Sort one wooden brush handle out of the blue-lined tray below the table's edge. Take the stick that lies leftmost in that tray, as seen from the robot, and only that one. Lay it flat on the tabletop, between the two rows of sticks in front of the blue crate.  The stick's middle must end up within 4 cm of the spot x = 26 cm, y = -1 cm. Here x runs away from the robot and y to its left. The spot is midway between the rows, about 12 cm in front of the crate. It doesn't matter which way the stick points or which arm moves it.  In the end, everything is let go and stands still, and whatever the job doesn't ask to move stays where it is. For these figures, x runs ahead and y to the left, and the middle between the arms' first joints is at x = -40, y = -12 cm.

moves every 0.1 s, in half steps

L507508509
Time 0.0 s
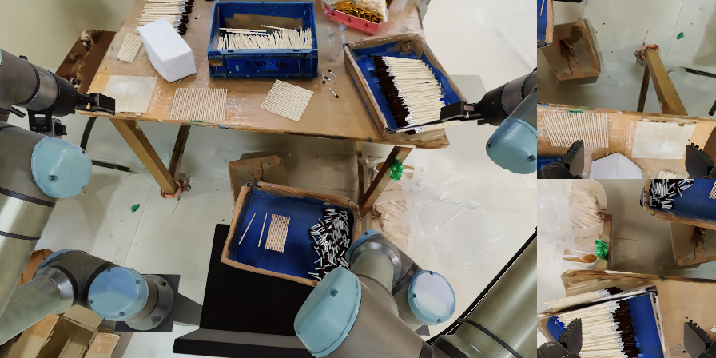C562 R612643365499589545400498502088 L397640369501588548400501501087

L529528530498504498500
L564560561494508499500
L600598586488512498500
L634634596486514498500
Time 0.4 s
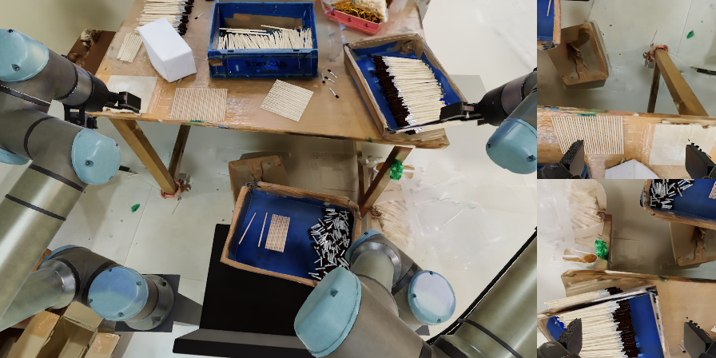C562 R612643365499589545400498502088 L410652381504590544400502506087

L662670594484516499500
L684702577482520499500
L696728550480522501500
L627654521486514500500
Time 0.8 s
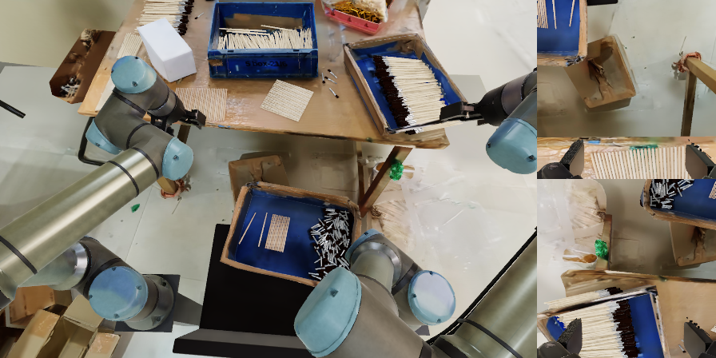C562 R612643365499589545400498502088 L442688393509594533402503518087

L625664497486514502500
L631688471484516502500
L617672472486514504500
L599666450486514504500
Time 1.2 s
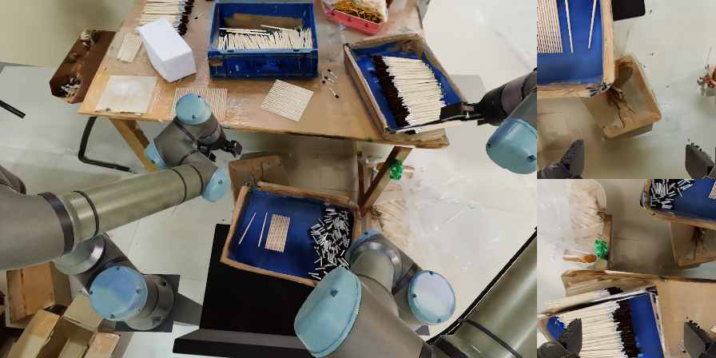C562 R612643365499589545400498502088 L462717390510596524403504526087

L592680427487514506500
L610740386479520509500
L576712375483518509500
L547684375485518508500
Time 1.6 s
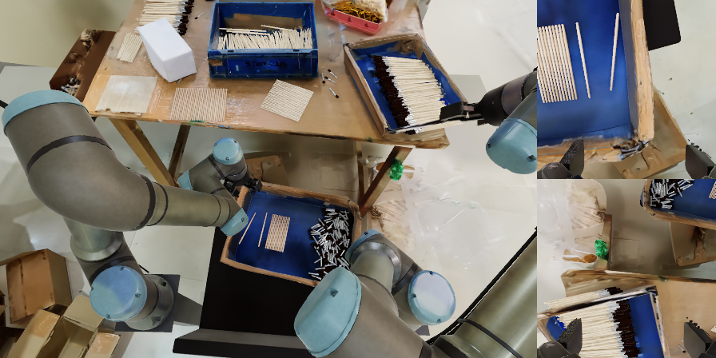C562 R612643365499589545400498502088 L478754371507599513407502536087

L522652383487516508500
L507620402489512510500
L498584425493508507500
L497550454497506505500
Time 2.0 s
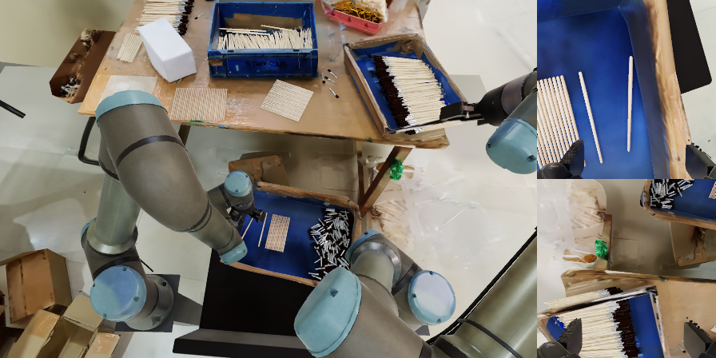C562 R612643365499589545400498502088 L480774354503600507410500543087

L497522480
L499506494
hold
hold
hold
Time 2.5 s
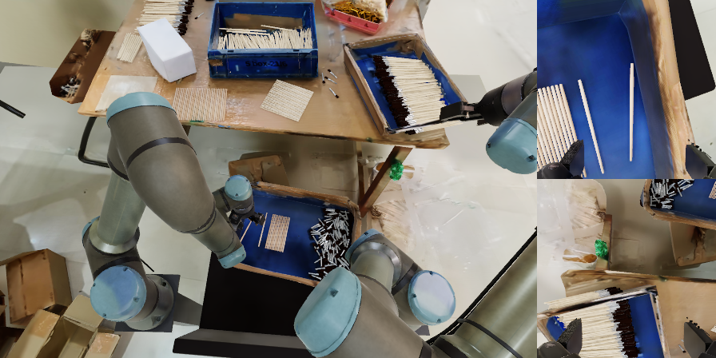C562 R612643365499589545400498502088 L480776353503600507410500543087

L500502500500500500460
L500504500500500500460
L500506500500500500460
L500508500500500500460
